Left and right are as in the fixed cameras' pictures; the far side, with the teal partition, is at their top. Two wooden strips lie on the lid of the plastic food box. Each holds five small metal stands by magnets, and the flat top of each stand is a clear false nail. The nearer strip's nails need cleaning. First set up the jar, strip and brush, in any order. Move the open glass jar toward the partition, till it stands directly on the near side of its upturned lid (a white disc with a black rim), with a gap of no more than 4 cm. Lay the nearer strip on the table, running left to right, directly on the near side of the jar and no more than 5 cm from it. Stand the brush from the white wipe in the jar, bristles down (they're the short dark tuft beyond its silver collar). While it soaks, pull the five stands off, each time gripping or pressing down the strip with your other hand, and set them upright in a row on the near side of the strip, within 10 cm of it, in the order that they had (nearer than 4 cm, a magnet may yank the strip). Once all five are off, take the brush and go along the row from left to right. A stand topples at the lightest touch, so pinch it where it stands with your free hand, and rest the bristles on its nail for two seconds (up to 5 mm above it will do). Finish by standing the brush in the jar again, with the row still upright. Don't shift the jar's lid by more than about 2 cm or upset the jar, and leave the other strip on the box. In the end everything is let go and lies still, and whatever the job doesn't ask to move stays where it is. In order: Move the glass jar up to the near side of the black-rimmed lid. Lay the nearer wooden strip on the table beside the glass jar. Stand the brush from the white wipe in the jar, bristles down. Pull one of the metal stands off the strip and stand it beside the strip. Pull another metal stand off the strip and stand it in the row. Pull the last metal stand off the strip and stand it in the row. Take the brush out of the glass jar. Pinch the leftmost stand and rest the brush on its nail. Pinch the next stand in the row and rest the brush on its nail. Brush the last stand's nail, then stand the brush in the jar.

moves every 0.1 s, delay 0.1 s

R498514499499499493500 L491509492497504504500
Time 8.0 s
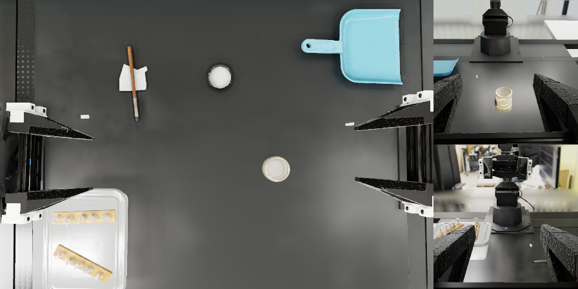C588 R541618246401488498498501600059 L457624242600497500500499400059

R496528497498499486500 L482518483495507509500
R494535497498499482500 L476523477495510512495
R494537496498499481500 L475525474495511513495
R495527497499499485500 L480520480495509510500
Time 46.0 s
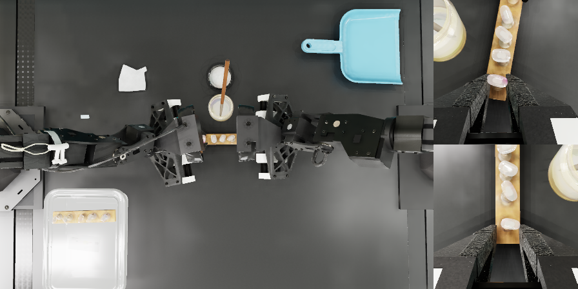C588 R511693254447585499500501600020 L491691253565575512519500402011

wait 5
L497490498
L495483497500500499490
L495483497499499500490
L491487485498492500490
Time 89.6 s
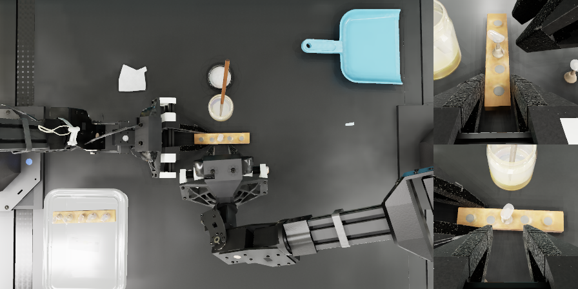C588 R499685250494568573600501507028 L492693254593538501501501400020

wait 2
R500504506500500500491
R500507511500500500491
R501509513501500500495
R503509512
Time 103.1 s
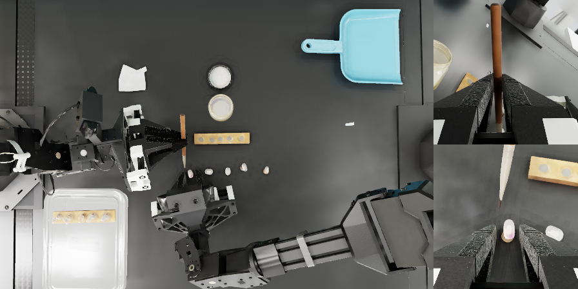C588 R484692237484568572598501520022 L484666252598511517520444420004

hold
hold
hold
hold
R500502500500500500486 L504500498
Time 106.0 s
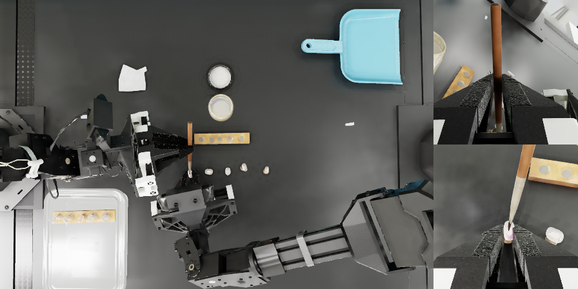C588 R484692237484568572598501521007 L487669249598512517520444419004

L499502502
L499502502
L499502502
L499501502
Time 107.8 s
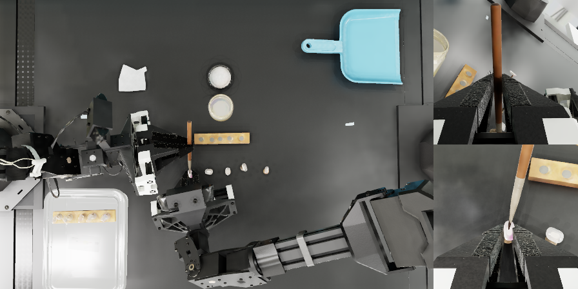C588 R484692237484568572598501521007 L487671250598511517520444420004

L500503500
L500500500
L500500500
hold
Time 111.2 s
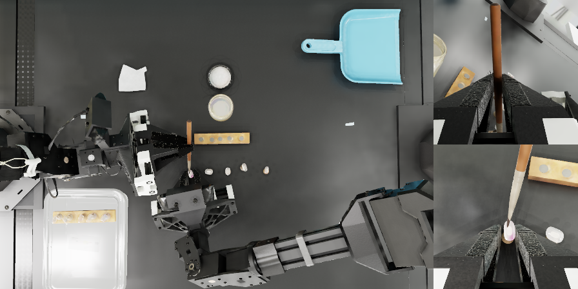C588 R484693237484568572598501521021 L487669250598512517520444419004

L500497500
R500498500 L500497500
L500497500
R501497490 L505498500
R503495480 L511497500
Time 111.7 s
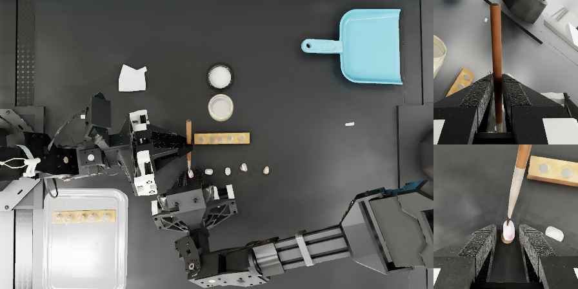C588 R484693237485568572598501520022 L487669250598512517520444419004

R510494479500503500500 L516497501
R515493479500505502500 L518498501
R520494489500508502500 L518499501
R522494497500510501500 L517500503
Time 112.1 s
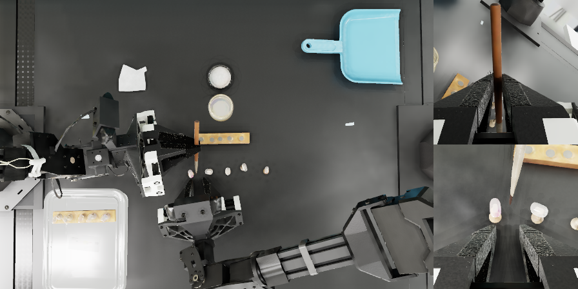C588 R489693233489568573599501514022 L491667249598511516520444420004

R518493500500508501500 L514500504
R510493504500504501500 L509501503
R505493508 L505501502
R502494510 L504500502
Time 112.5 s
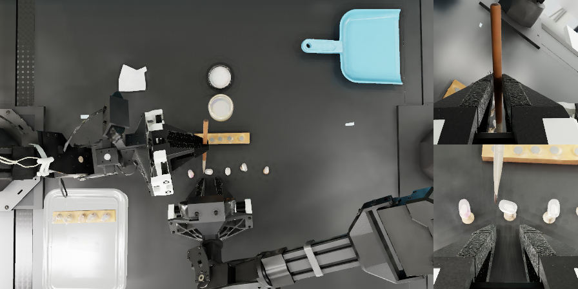C588 R494693234494568573600500508022 L494667250598511516520444420004

R500494509 L504500502
R499495510 L504500502
R499495511 L504501502
R499496512 L503500502
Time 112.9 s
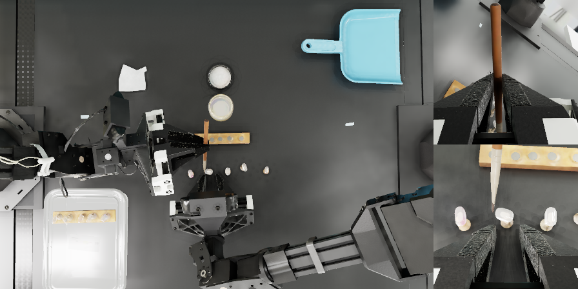C588 R494693236494568573600500508022 L494667250598511516520444420004

R499498511 L502500502
R499499509
R499498506
R500499505
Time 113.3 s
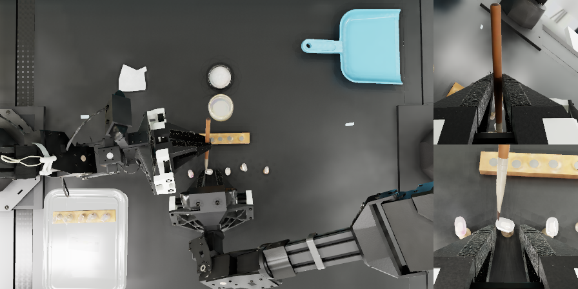C588 R494693238494568573600501508022 L495667251598511517520444420004

R500499505
R500499505
R500498505
R500498505
R500498505
R500498504
R500499503
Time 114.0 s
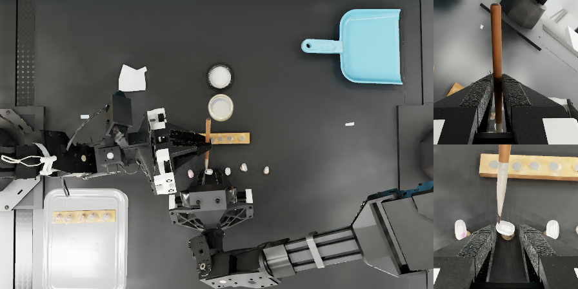C588 R494693239494568573600501507022 L495667251598511517520444420004

hold
hold
hold
R500499499500500500486 L503501499
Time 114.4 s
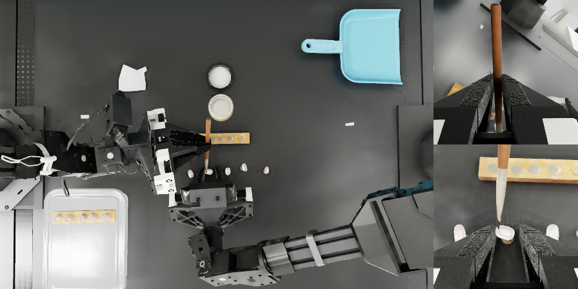C588 R494693239494568573600501507022 L495667251598511517520444420004

R500499499499500500486 L505503499
R500499499499500500493 L505503499
L503505500
L501506500
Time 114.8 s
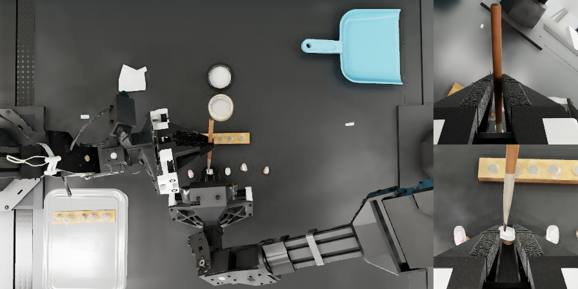C588 R494693239494568573600501506010 L496669251598511517520444420004

R499499499 L501505499
L500504500
R499499499 L500504500
L500502500
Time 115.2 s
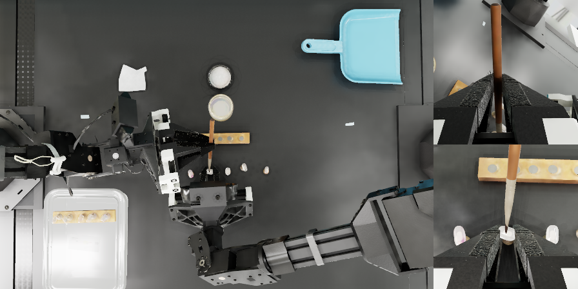C588 R494693239495568573600501506010 L496671251598511517520445419004

hold
hold
hold
hold
hold
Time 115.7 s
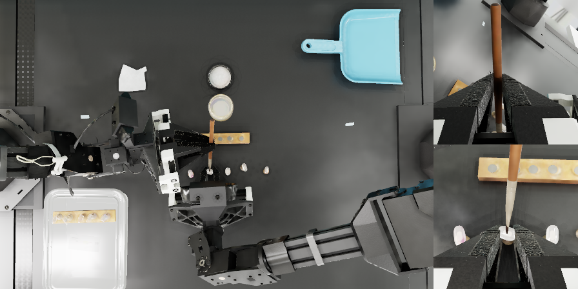C588 R494693239495568573600501506010 L496671251598511517520444419004

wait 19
L500497500
L500494500
L500492500
L500489499
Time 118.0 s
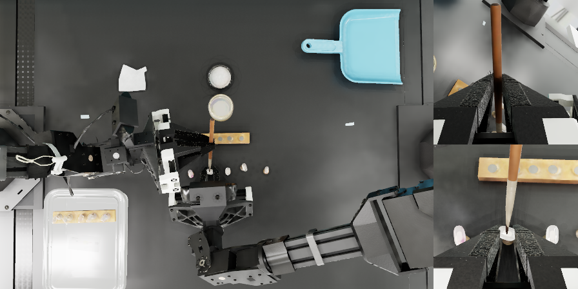C588 R494693239495568573600501506010 L496671251598512517520444420004

R500500500500500500513 L500490499
R500499499500500500513 L501492499
R500500500500500500508 L500495499
L500494499
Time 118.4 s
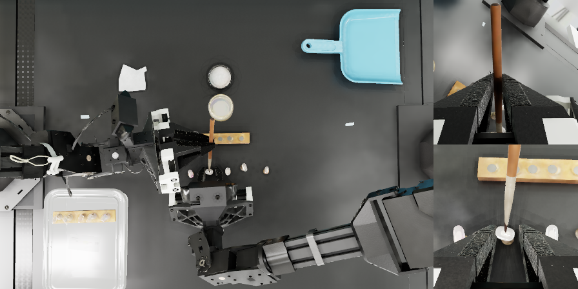C588 R494693239495568573600501506022 L496669251598512517521444420004

L500494499
L500494499
R500498490 L505496499
R500496480 L510497499
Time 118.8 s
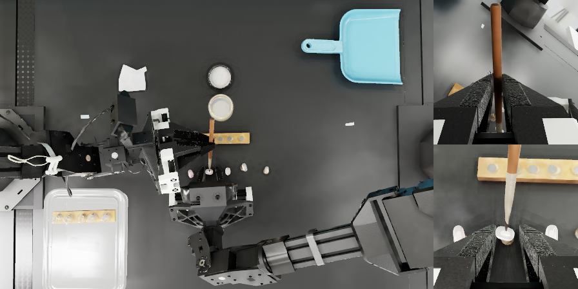C588 R494693239495568573600501506022 L497668251598511517520444420004

R507495477 L514498500
R513497478 L515500500
R521499487 L514503500
R523497496 L513504500
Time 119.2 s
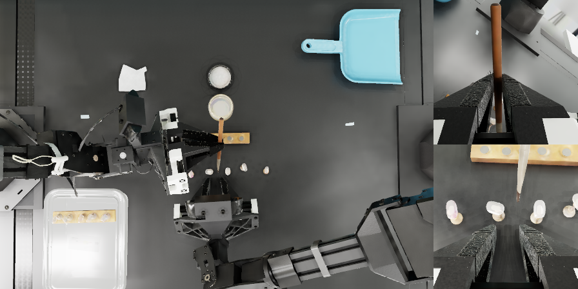C588 R498692233495568573600500507022 L501667251598510516519444420004

R518497499 L510505500
R510498504 L505505501
R505499507 L503504501
R503499509 L501504501
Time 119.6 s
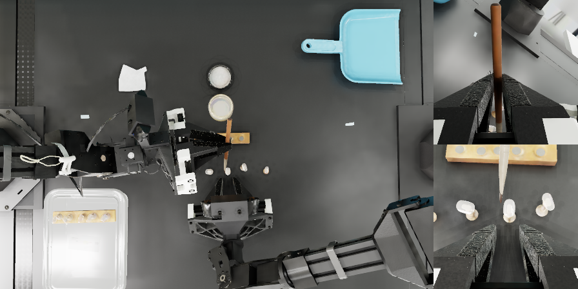C588 R503692234495568573600500507022 L504667251598510516519444420004

R501498509 L501504501
R500499510 L501504501
R500500511 L501504501
R500500511 L500504501
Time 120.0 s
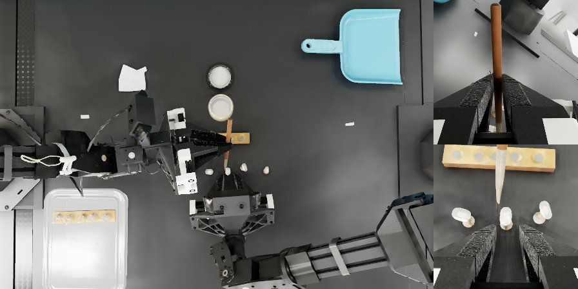C588 R503692236494569573600500508022 L504667251598511516520444420004

R500501509
R499503507
R500502505
R500501503
